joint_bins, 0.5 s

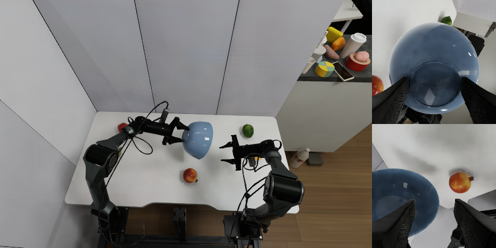R joints -13 87 -46 56 63 28, 284 -197 188, 20 73 -65, -90 -13 -42, 53. L joints -20 109 -74 -74 53 -1, 367 2 223, 11 -86 -50, 39 -42 82, 73. Camera -170 -36 1091, 57 3 -82, 4 -100 0

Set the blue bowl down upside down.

138 112 123 88 105 111 181 122 141 89 191 139 129 154
